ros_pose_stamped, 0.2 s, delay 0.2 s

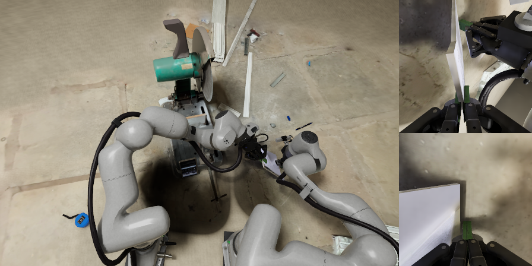R 425 -442 22, 1 1 -100, 32 -95 -1, 0. L 389 -309 145, -33 -70 -63, 9 -69 72, 7. Camera -87 -2 1233, 48 2 -87, 8 -100 2
right_pose: {position: {x: 0.4250, y: -0.4416, z: 0.0221}, orientation: {x: -0.986, y: -0.164, z: -0.007, w: 0.006}}
right_gripper: {position: 0.0001}
left_pose: {position: {x: 0.3890, y: -0.3085, z: 0.1445}, orientation: {x: 0.902, y: -0.024, z: -0.174, w: 0.393}}
left_gripper: {position: 0.0070}

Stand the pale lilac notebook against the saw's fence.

right_pose: {position: {x: 0.4213, y: -0.4469, z: 0.0507}, orientation: {x: -0.986, y: -0.164, z: 0.003, w: 0.001}}
right_gripper: {position: 0.0004}
left_pose: {position: {x: 0.3877, y: -0.3015, z: 0.1689}, orientation: {x: 0.898, y: -0.020, z: -0.185, w: 0.399}}
left_gripper: {position: 0.0000}
